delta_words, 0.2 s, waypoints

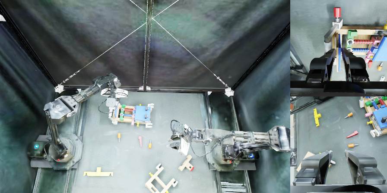R 152 1009 226, -72 69 0, 26 27 93, 25. L -145 1114 497, -1 97 -24, 100 0 -8, 11. Camera 1236, 3 90 44, 100 -3 0

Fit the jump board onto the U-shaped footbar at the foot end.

R right 0 tipaway 0 open 1 L down 7 near 1 tipaway 0 close 11
